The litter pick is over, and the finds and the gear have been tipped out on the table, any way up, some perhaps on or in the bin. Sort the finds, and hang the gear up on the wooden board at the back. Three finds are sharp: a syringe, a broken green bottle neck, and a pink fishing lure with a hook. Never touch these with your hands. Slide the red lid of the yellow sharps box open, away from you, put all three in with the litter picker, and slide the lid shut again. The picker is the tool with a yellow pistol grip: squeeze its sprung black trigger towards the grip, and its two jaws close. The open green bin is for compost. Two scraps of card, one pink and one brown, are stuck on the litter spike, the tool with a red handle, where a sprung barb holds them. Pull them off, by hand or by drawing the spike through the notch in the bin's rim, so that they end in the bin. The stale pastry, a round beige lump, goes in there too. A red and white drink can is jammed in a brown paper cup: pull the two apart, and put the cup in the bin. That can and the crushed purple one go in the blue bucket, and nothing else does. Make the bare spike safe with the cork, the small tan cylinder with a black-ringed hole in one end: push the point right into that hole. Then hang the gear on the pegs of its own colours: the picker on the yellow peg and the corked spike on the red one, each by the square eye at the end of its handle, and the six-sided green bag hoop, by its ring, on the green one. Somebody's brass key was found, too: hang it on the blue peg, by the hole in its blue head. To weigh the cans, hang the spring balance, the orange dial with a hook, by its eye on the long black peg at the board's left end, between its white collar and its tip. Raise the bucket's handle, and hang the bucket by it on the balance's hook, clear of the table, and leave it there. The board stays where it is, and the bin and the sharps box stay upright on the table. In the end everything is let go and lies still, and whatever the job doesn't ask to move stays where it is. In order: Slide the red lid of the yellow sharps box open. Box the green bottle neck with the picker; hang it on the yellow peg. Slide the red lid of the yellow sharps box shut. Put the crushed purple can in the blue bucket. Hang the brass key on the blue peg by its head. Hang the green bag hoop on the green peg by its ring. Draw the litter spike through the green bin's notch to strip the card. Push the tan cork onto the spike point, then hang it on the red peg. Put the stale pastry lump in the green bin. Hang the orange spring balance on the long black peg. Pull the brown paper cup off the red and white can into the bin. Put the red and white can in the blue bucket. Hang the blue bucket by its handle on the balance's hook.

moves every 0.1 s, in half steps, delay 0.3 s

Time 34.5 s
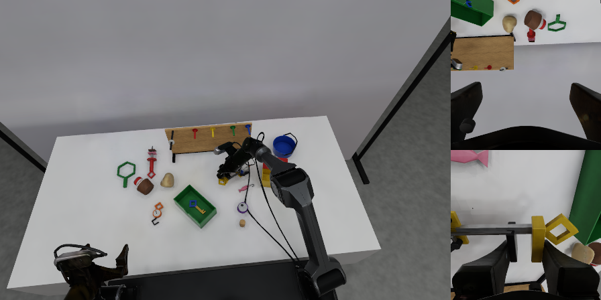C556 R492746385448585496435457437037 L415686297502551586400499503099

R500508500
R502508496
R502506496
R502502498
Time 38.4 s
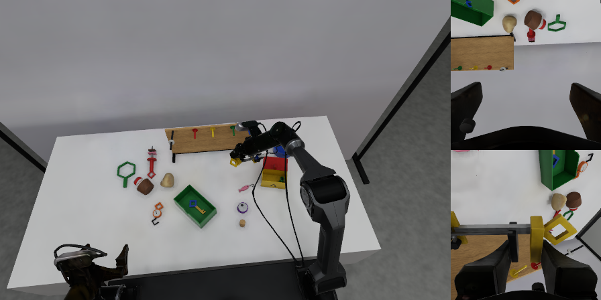C556 R509705386434573518428446456034 L415686297502551586400499503099

R546570527472530517490
R530564519477522512490
R517538514487514507490
R509518511493508505490
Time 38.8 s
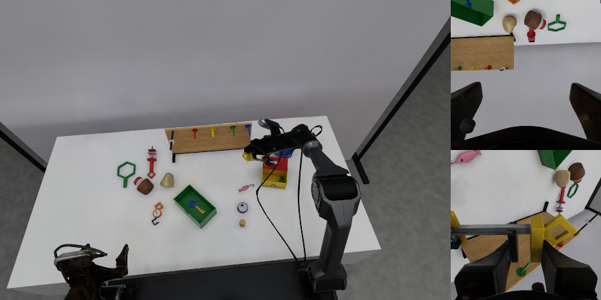C556 R521712390430568522429432483034 L415686297502551586400499503099

R507510511498506504490
R505510511498506504490
R505510509498504504490
R505510509
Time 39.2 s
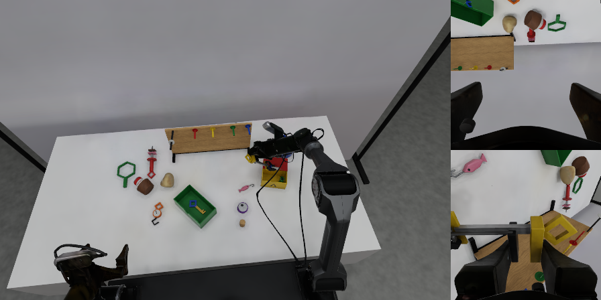C556 R522715391429568521430430489034 L415686297502551586400499503099

R505508509
R501502506
R500500504
R500496504
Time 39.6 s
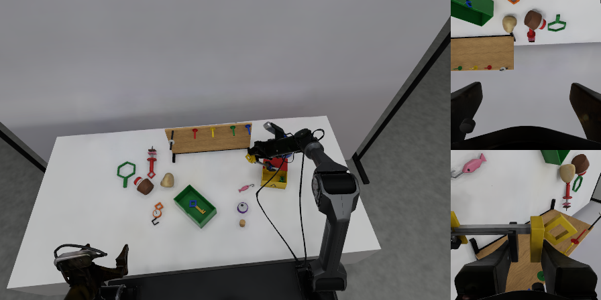C556 R522717391429567521430429492034 L415686297502551586400499503099

R500496504
hold
hold
hold
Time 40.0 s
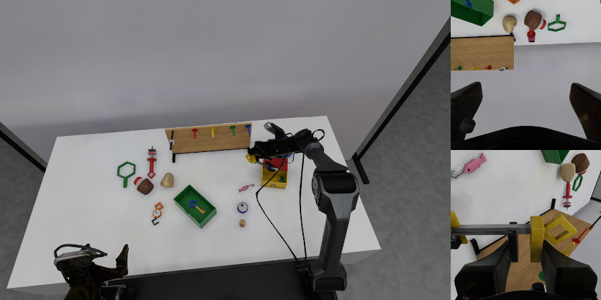C556 R522717392429567522431428491034 L415686297502551586400499503099

hold
R502510500
R502520500
R502536500
R502548498
R502556496
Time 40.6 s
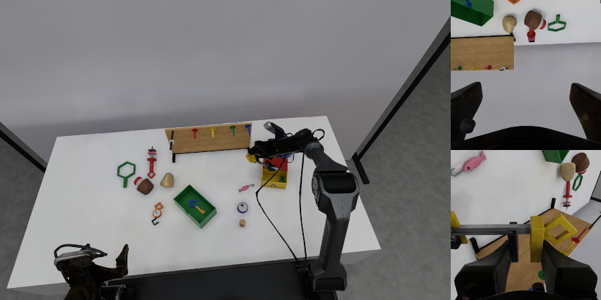C556 R522717392429566522431429491034 L415686297502551586400499503099

R502558496
R502554496
R501552494
R501540494
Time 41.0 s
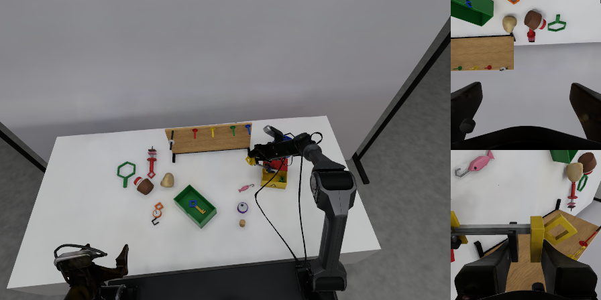C556 R523725393429566522431429490034 L415686297502551586400499503099

R501530494
R501518494
R501510494
R501508492
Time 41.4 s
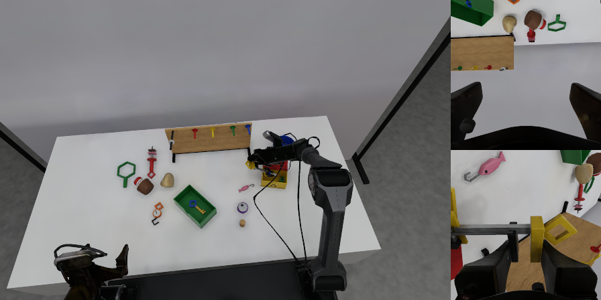C556 R523732393429566522431429490034 L415686297502551586400499503099

R501506492
R501506492
R501506492
R501504494
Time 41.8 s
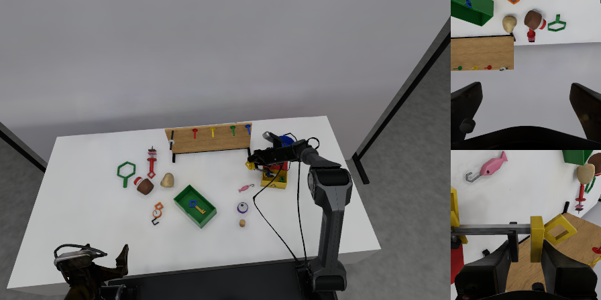C556 R523732393429566523431429490034 L415686297502551586400499503099

hold
hold
hold
R500500500500500500509
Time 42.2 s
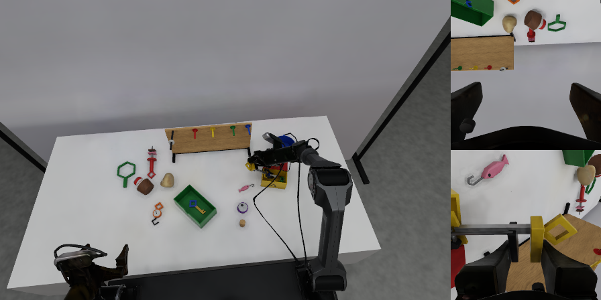C556 R523733392429567522431429491034 L415686297502551586400499503099

hold
hold
hold
hold
